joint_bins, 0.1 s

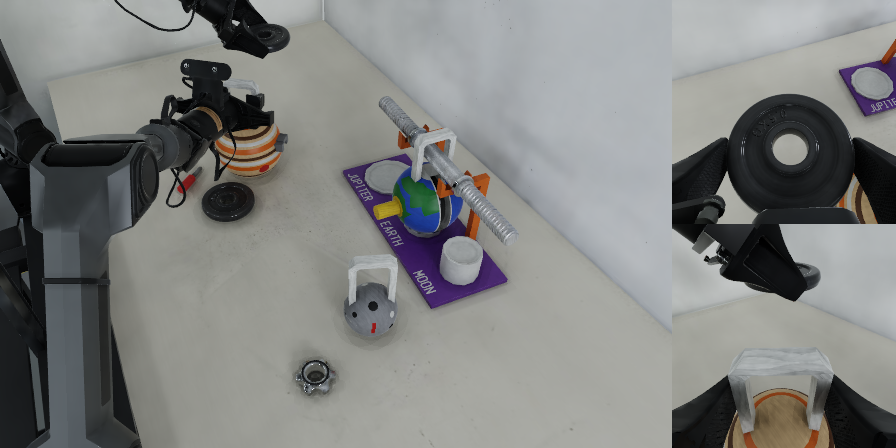R joints 63 133 -94 36 -25 -29, 344 256 150, 64 72 -26, 75 -67 0, 62. L joints 23 94 -62 -57 39 84, 425 361 199, 70 -26 -66, -35 -94 -1, 94. Camera 126 -558 669, 31 64 -71, 89 -45 -1

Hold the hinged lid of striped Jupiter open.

127 127 129 124 129 134 55 128 128 128 128 128 128 135
